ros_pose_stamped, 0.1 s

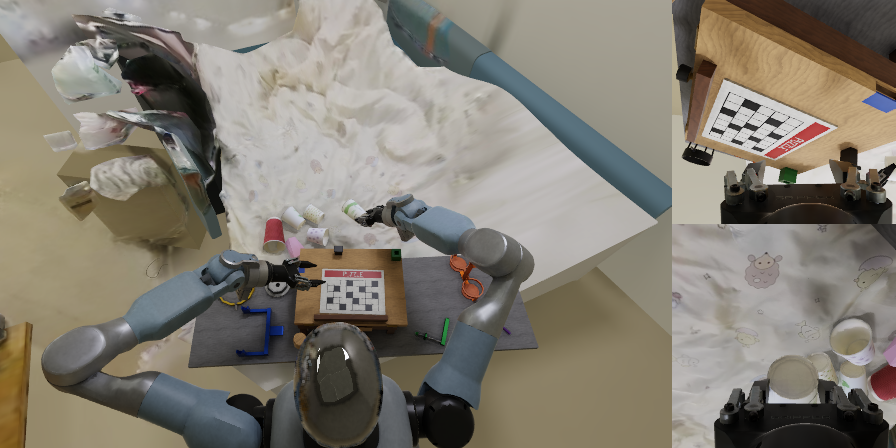R 699 -116 159, 52 44 -73, -60 80 5, 49. L 423 42 259, 21 -80 -56, 91 38 -19, 68. Camera -92 0 1296, 56 -2 -83, -5 -100 -2
right_pose: {position: {x: 0.6987, y: -0.1159, z: 0.1588}, orientation: {x: -0.288, y: 0.883, z: 0.139, w: 0.342}}
right_gripper: {position: 0.0486}
left_pose: {position: {x: 0.4231, y: 0.0421, z: 0.2595}, orientation: {x: 0.454, y: 0.758, z: -0.326, w: 0.337}}
left_gripper: {position: 0.0681}

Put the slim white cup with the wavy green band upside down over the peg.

right_pose: {position: {x: 0.6566, y: -0.0962, z: 0.2028}, orientation: {x: -0.233, y: 0.910, z: 0.162, w: 0.302}}
right_gripper: {position: 0.0424}
left_pose: {position: {x: 0.4804, y: 0.0530, z: 0.2626}, orientation: {x: 0.367, y: 0.813, z: -0.307, w: 0.332}}
left_gripper: {position: 0.0855}
